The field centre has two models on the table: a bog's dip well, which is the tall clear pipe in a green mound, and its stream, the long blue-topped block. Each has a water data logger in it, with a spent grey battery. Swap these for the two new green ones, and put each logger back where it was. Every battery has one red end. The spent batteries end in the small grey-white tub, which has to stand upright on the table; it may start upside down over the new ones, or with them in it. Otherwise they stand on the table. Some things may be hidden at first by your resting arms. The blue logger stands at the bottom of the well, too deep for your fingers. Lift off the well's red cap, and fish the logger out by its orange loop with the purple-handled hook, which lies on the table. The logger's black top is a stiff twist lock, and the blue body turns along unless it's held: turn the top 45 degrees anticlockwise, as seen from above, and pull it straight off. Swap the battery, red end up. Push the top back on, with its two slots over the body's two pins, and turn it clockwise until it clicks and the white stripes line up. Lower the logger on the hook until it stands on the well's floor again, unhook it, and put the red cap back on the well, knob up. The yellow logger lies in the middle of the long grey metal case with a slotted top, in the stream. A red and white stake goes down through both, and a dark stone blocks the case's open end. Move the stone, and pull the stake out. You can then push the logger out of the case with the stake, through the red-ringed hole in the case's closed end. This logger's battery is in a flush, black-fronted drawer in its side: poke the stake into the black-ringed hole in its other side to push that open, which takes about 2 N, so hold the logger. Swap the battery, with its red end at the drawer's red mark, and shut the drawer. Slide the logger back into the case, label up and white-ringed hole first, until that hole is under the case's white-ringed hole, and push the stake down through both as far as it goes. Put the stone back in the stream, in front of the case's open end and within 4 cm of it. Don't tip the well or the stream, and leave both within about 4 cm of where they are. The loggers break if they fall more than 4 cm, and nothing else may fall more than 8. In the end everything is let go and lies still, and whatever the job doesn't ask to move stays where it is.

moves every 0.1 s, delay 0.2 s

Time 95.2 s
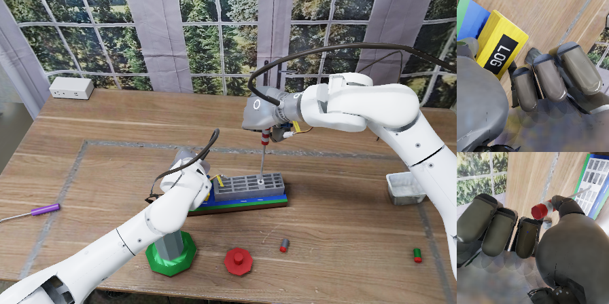C549 R521652393528584546577509437012e594620299 L469702388454589496492500600041e418651293

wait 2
L504501501
L509502502
L512501502
L510501501
L507499501500499498490
L507499501500500496490
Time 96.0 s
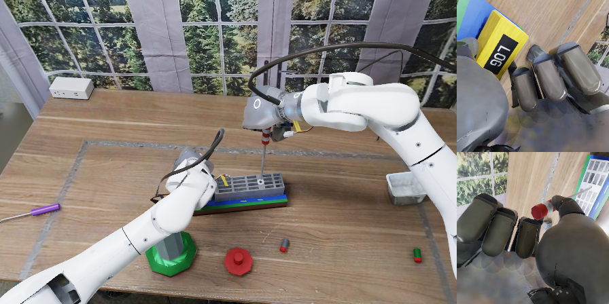C549 R521651394528584546577509437012e594620299 L472702389454589496491500600041e420652294

L507501501500500494490
L507502501501500492490
L506505501501500490490
L506507500502500489490
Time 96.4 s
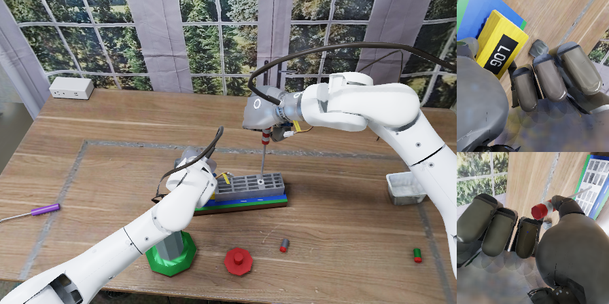C549 R521651394528584546577509437012e594620299 L474702389458591496491500600041e421652294

L502505500501499493490
L500503499
hold
hold
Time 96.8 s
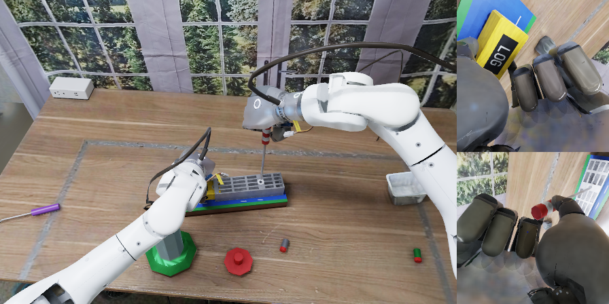C549 R521651394528584546577509437012e594620299 L476704389470595498491500600041e419654290

hold
L507501501500501497490
L513502501501501495490
L514503501501501495490
L515504501500501494490
L509503501500500496522
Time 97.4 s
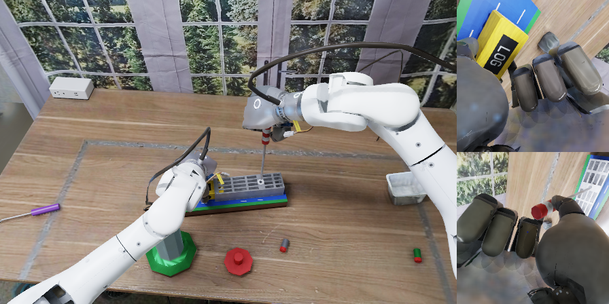C549 R521651394528584546577509437012e594620299 L480705390474597499492499600041e420654290

L503502500500500499522
L500501499500500500519
hold
hold
